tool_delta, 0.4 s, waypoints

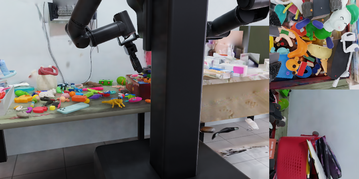R 226 119 1456, -43 28 86, 90 1 44, 82. L 22 259 1411, 34 93 12, 28 3 -96, 31. Camera 405, 0 26 97, 100 0 0

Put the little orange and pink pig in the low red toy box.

L486667503503515505499
